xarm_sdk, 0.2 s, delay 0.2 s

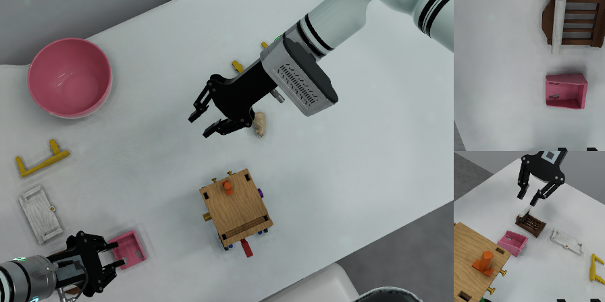R 392 -43 174, 0 80 -60, 86 30 40, 25. L 283 169 129, -2 -52 -86, 99 -11 5, 21. Camera 171 35 949, 21 -11 -97, -47 -88 0
right.set_servo_cartesian([391.9, -43.3, 174.4, 146.2, -44.0, 134.2])
right.set_gripper_position(341)
left.set_servo_cartesian([282.8, 169.4, 129.4, 177.0, 31.0, 82.2])
left.set_gripper_position(282)

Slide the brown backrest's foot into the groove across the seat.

right.set_servo_cartesian([392.0, -43.4, 174.4, 146.2, -44.0, 134.2])
right.set_gripper_position(333)
left.set_servo_cartesian([279.4, 208.2, 107.9, 177.2, 27.7, 82.2])
left.set_gripper_position(296)
